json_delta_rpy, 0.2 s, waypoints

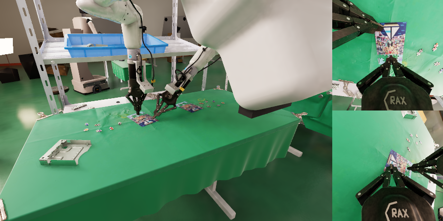R 334 87 21, 1 70 -71, 73 48 49, 0. L 419 140 21, 0 1 -100, -22 98 1, 0. Camera -345 385 381, 81 -43 -40, -47 -88 0

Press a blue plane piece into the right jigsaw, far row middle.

{"right": {"position": {"x": 9.2, "y": -23.0, "z": 24.7}, "rotation": {"roll": -0.8, "pitch": 0.5, "yaw": 0.6}}, "left": {"position": {"x": -1.3, "y": -16.8, "z": 16.8}, "rotation": {"roll": -2.2, "pitch": 0.1, "yaw": 1.4}}}
